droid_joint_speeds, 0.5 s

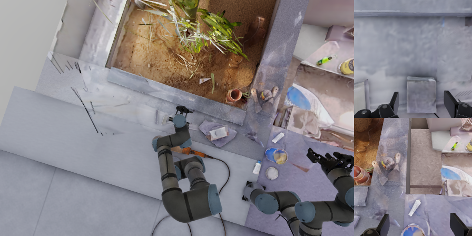R joints -71 -53 -111 -77 81 15, 379 -360 425, 50 1 -87, 2 -100 0, 87. L joints -57 -81 -146 -43 90 33, 325 357 31, 0 1 -100, 0 -100 -1, 69. Camera 282 353 1422, 5 2 -100, 30 -95 0

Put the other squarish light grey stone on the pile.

[0.00, 0.00, 0.00, 0.00, 0.00, 0.00, 0.00, -0.01, -0.04, -0.01, 0.04, 0.01, 0.00, 0.66]
